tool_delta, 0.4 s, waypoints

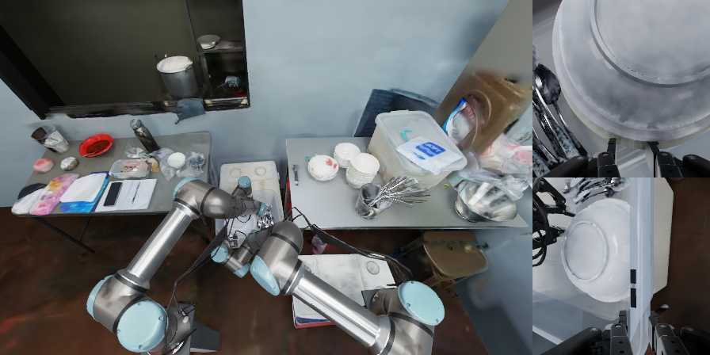R -253 1250 543, -9 81 58, 13 58 -80, 23. L -135 1336 792, 1 100 0, -95 1 32, 34. Camera 971, -1 78 62, 100 1 0

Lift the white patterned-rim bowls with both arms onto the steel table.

R501500501500500500478 L507501501500501500501
